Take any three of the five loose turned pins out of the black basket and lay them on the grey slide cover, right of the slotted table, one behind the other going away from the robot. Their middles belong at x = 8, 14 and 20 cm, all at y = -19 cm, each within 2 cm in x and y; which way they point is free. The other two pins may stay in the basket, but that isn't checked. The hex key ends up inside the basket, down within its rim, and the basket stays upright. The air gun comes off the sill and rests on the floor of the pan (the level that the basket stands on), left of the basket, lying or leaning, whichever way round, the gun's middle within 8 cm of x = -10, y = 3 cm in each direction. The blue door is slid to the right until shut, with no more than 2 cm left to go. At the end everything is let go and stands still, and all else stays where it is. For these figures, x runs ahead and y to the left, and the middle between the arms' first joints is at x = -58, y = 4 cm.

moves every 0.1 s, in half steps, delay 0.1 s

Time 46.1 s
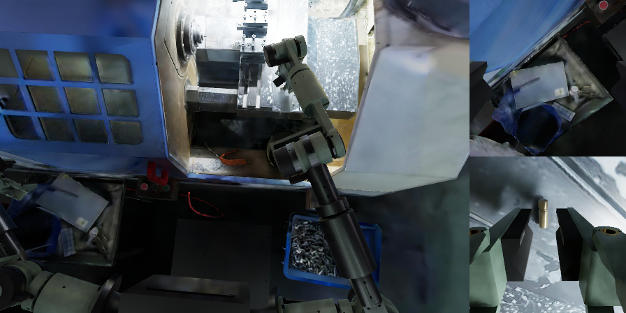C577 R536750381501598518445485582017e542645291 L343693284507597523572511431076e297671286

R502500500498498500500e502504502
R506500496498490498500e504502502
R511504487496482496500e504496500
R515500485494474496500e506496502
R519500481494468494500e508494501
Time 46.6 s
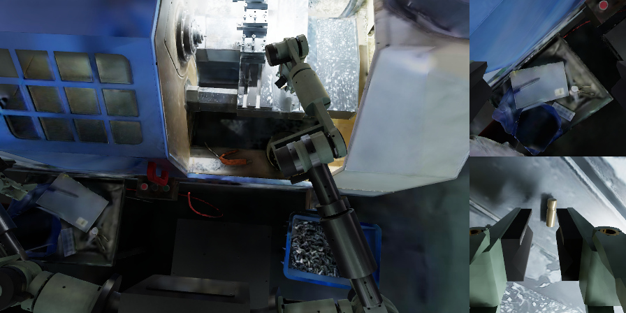C577 R538750379501599516436488576017e543644291 L343693284507597523572511431076e297671286

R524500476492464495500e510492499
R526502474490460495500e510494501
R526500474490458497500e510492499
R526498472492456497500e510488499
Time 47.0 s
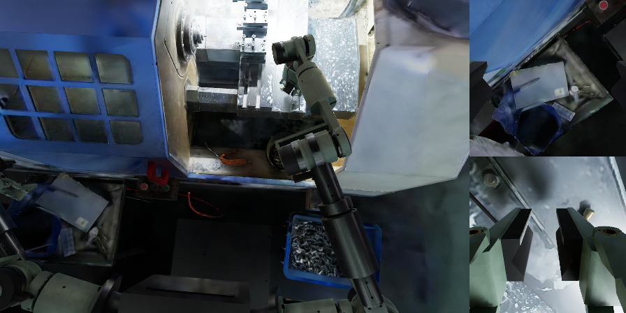C577 R543750374501599510416496554017e545643291 L343693284507597523572511431076e297671286

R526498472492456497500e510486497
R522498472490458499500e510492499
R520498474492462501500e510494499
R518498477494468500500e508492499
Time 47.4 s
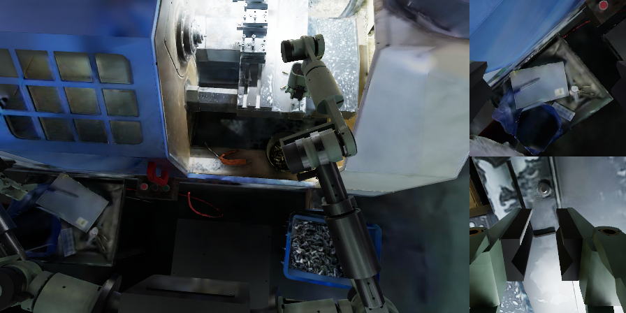C577 R548750367501600504403500524017e547641291 L343693284507597523572511431076e297671286

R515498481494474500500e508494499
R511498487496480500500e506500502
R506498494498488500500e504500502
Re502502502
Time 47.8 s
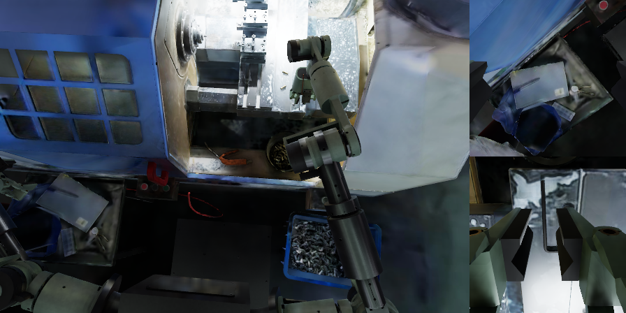C577 R551750364500600500400500506017e548639291 L343693284507597523572511431076e297671286

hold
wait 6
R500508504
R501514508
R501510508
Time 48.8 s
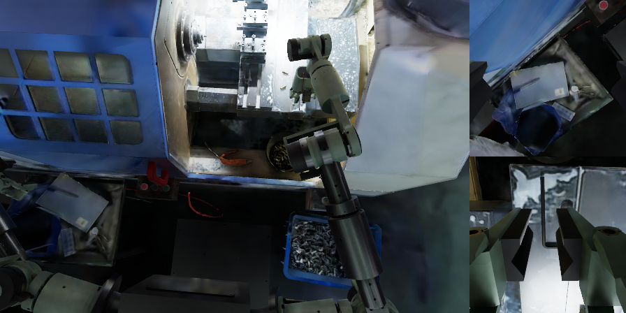C577 R551750365500600501400500504017e548640291 L343693284507597523572511431076e297671286

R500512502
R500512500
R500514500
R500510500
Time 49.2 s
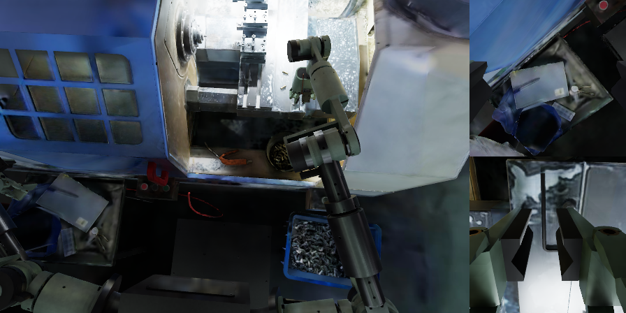C577 R551752365500600501400500504017e549642291 L343693284507597523572511431076e297671286

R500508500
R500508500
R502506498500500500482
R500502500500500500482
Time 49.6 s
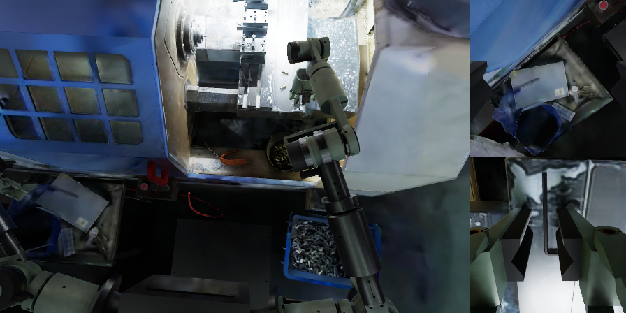C577 R551754365500600501400500505013e549643292 L343693284507597523572511431076e297671286

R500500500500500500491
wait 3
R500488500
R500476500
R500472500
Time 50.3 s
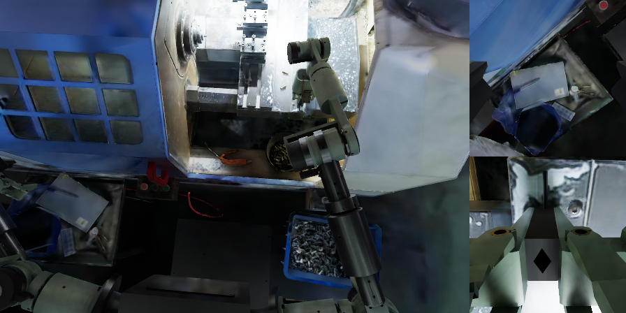C577 R552754365500600500400500504000e549643292 L343693284507597523572511431076e297671286

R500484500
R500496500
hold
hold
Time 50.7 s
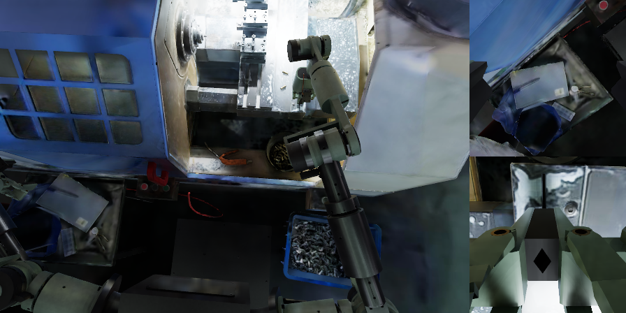C577 R551751364500600500400500504000e549642291 L343693284507597523572511431076e297671286

R501504508500500500514
R501508514500500500514
R499504516500500500514
R501508512
R502510506
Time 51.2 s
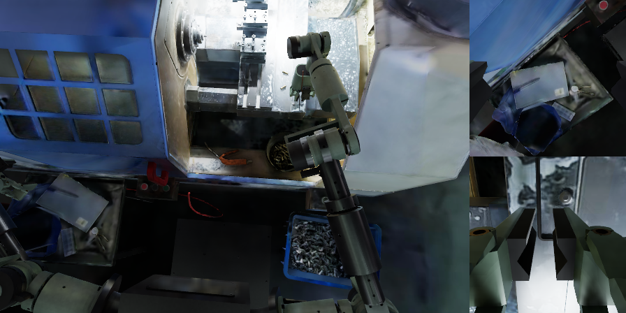C577 R550751367499600500400499504012e550645293 L343693284507597523572511431076e297671286

R502512500
R500508500
R500506500
R500508500
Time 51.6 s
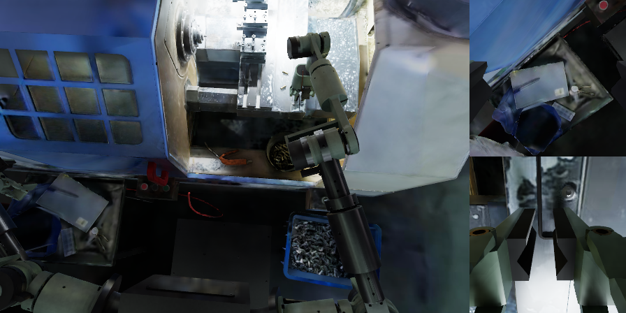C577 R551753368500600500400500504012e550647293 L343693284507597523572511431076e297671286

R500506500
R500502500500500500487
R500500500500500500487
R500500500500500500493
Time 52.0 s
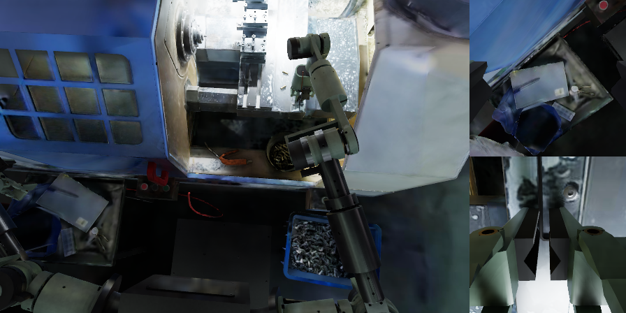C577 R551754368500600500400500504003e550647294 L343693284507597523572511431076e297671286

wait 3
R500488500
R500476500
R500472500
R500484500
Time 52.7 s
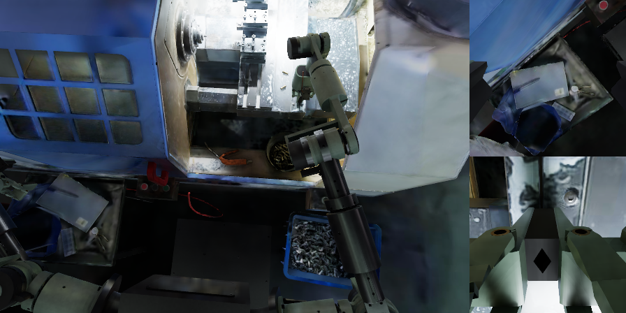C577 R551752367500600499400500504000e550647293 L343693284507597523572511431076e297671286

R500496500
hold
hold
R500504500500500500515
R502506500500500500515
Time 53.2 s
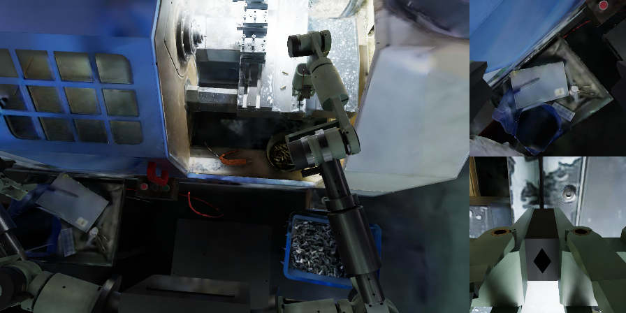C577 R551751367500600500400500504000e550646293 L343693284507597523572511431076e297671286

R502506500500500500514
R500506500
R502506500
R500506500
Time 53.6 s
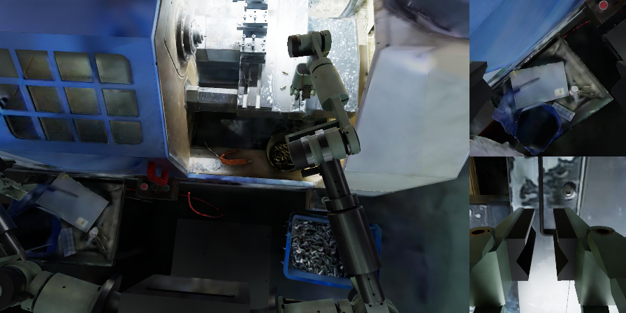C577 R551751368500600500400500504013e550646293 L343693284507597523572511431076e297671286

R500504500
R500504500
R500506500
R500504500
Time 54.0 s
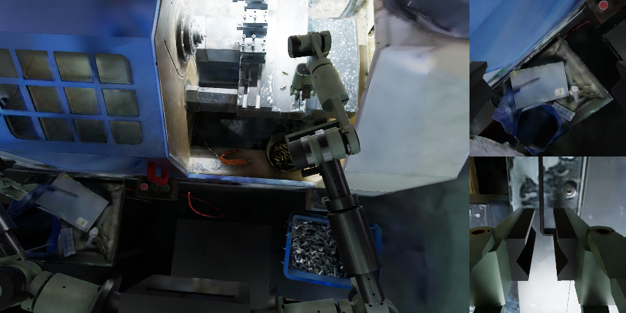C577 R551752368500600501400500504013e550646293 L343693284507597523572511431076e297671286

R500504500
R500506500
R500506500
R500504500
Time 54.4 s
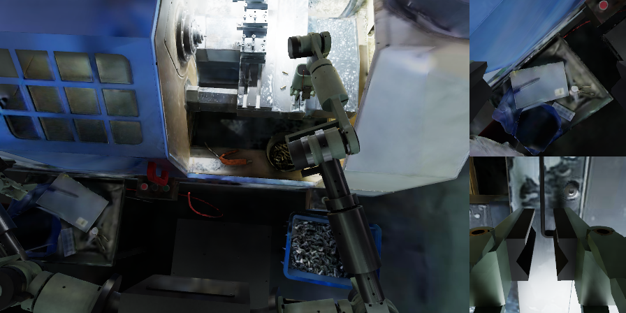C577 R551753368500600501400500504013e551647293 L343693284507597523572511431076e297671286

R500504500
R500506500
hold
hold
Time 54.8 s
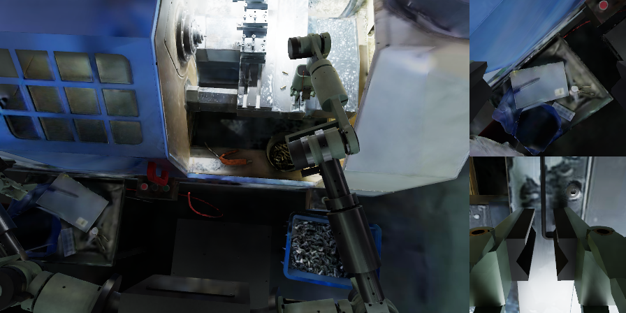C577 R551754368500600501400500504013e551647294 L343693284507597523572511431076e297671286

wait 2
R498504498
R500506498
R500506498
R500506500
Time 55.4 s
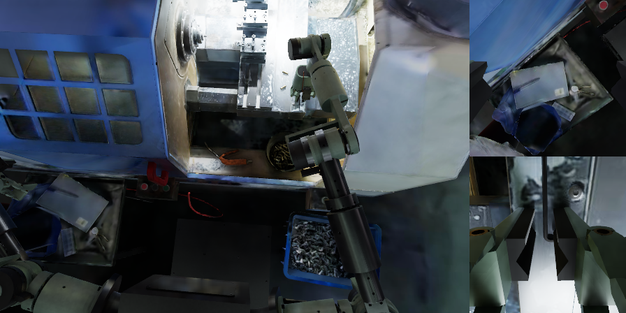C577 R552754368500600501400500505013e551647294 L343693284507597523572511431076e297671286

R500504500
R500502500
R500502500500500500486
R500502500500500500486
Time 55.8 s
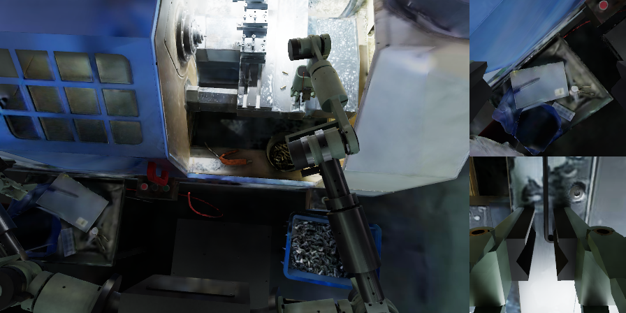C577 R552755368500600501400500505010e551647294 L343693284507597523572511431076e297671286

R500502500500500500493
R500506494
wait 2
R500490500
R498476500
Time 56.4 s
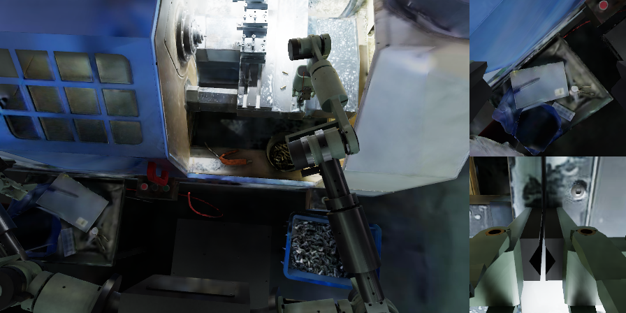C577 R552754368500600501400500505002e551647294 L343693284507597523572511431076e297671286

R498472500
R500472500
R500484500
R500496500
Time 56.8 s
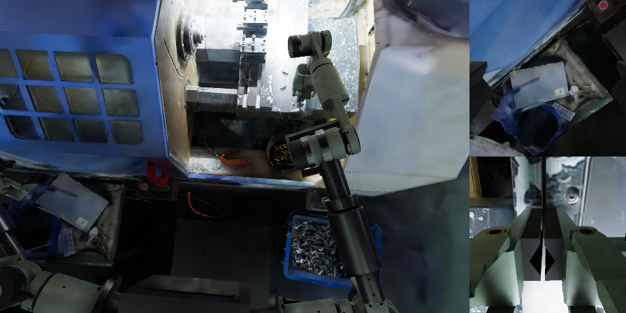C577 R552751367500600500400500504002e550645293 L343693284507597523572511431076e297671286

hold
hold
R500500496500504500498e500492498
R497496486500512502498e495474490
R492494473500522502498e491454481
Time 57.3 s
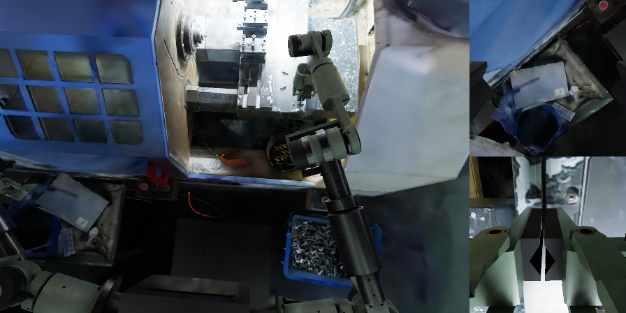C577 R552750366500600500400500507002e550643292 L343693284507597523572511431076e297671286

R485490457502528500498e486436473
R480488443502530500498e483426463
R479490431500530500498e485426459
R481488427500528500498e487430457
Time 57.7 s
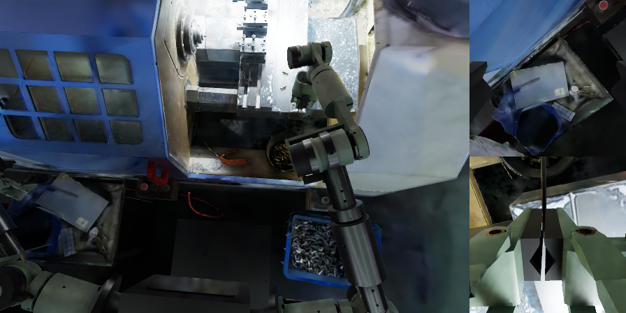C577 R549748356500600500404500530002e548630286 L343693284507597523572511431076e297671286

R483492427500524500498e489440459
R484492443500516498498e492454467
R491496463500508498498e495474480
R497498486e497490492
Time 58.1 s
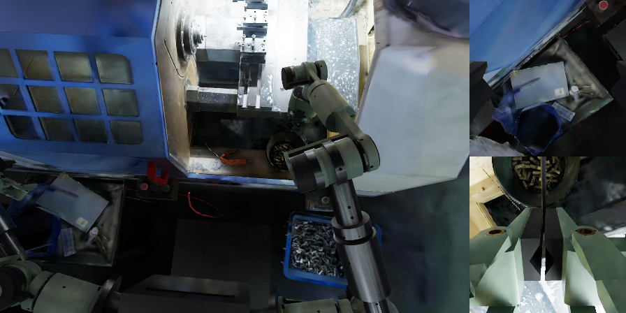C577 R546747343500600500410500544002e546619279 L343693284507597523572511431076e297671286

hold
hold
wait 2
R500520500500506500498e501512508
R498576500498518502498e492544527
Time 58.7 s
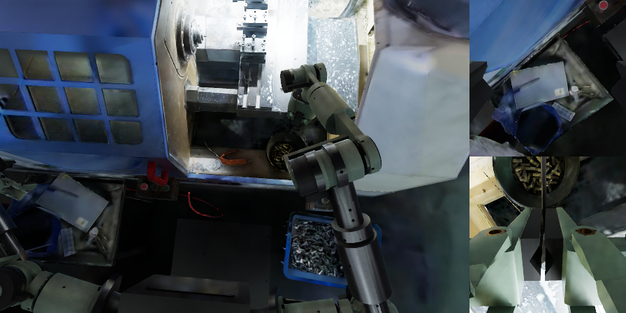C577 R545747342500600501411500546002e545619279 L343693284507597523572511431076e297671286

R496638494500532502498e483580543
R500692476498544500498e480612554
R505716460498550500498e478634554
R511722437498552500498e479644544
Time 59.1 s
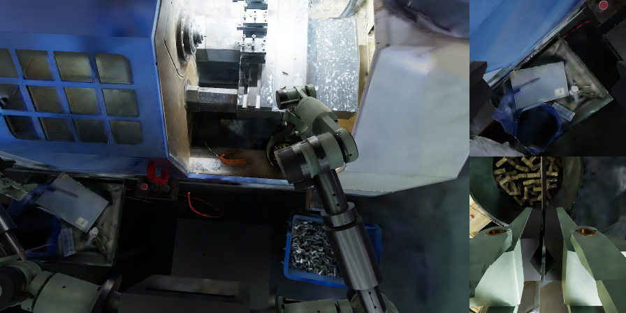C577 R544778340499600501427498568002e542636287 L343693284507597523572511431076e297671286

R515698427498546500498e484634531
R515654431498536498498e489610519
R512594451498522498498e495568508
R505536480500506500498e498526502
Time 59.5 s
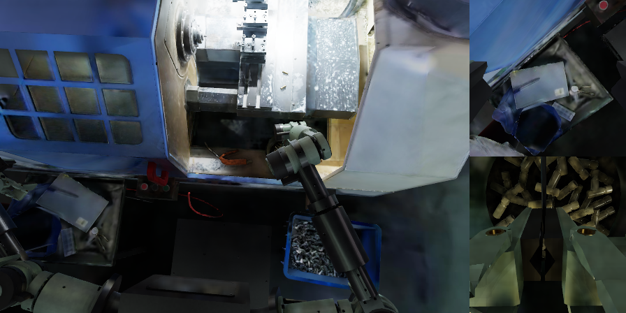C577 R547816326500600500452500588002e539660293 L343693284507597523572511431076e297671286

R502506494
hold
hold
hold
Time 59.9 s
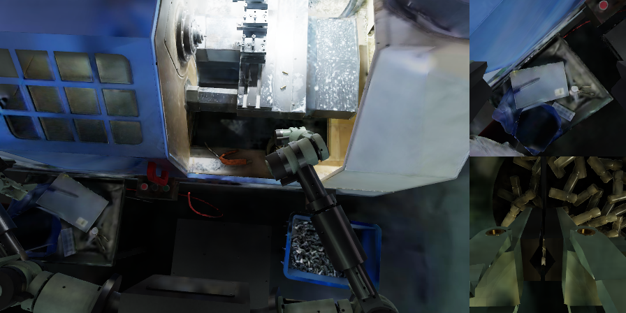C577 R548819325500600500454500589002e539664293 L343693284507597523572511431076e297671286

hold
R502508500
R502514500
R502514498
R502514500
R502512500
R502510500
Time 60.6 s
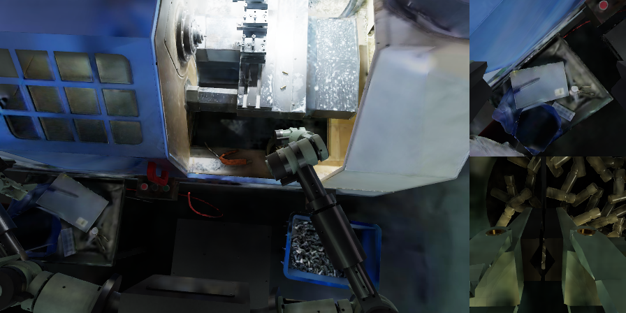C577 R548821326499600500454499589002e539666294 L343693284507597523572511431076e297671286

R502510500
R500506500500500500517
R500500500500500500517
R500498500500500500515e512496503
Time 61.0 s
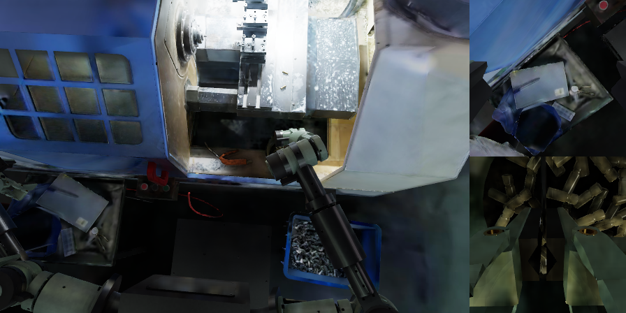C577 R548823326499600500454499589009e540667294 L343693284507597523572511431076e297671286

Re512496503
R498488500
R500476500
R500472502
